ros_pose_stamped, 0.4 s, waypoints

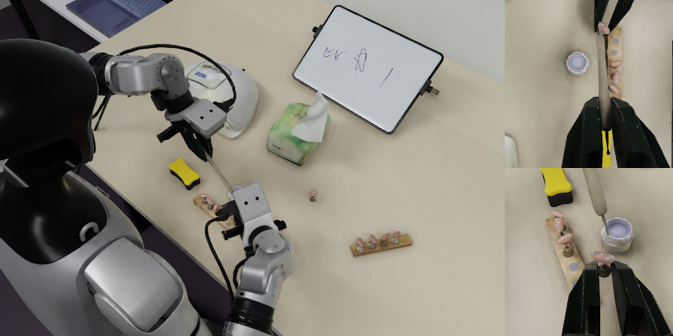R 252 -65 41, 37 80 -48, 91 -42 0, 10. L 264 22 134, -2 -45 -89, -100 6 -1, 8. Camera -57 -358 739, 46 39 -80, 63 -77 -1
right_pose: {position: {x: 0.2520, y: -0.0650, z: 0.0405}, orientation: {x: -0.725, y: -0.462, z: -0.430, w: 0.275}}
right_gripper: {position: 0.0097}
left_pose: {position: {x: 0.2640, y: 0.0223, z: 0.1343}, orientation: {x: 0.666, y: -0.709, z: 0.160, w: 0.166}}
left_gripper: {position: 0.0078}

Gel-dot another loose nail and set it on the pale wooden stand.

right_pose: {position: {x: 0.2506, y: -0.0628, z: 0.0421}, orientation: {x: -0.724, y: -0.462, z: -0.431, w: 0.275}}
right_gripper: {position: 0.0031}
left_pose: {position: {x: 0.2571, y: 0.0181, z: 0.1305}, orientation: {x: 0.670, y: -0.706, z: 0.158, w: 0.167}}
left_gripper: {position: 0.0000}
